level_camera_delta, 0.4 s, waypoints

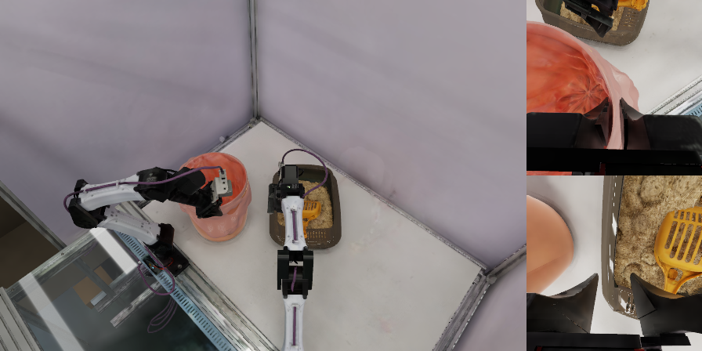R 56 1095 684, -16 87 46, 99 17 3, 52. L -142 957 600, 73 66 18, 18 7 -98, 15. Camera 1200, 0 79 61, 100 0 0

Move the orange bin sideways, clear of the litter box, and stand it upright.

R478539499490500516501 L469512545501510506495
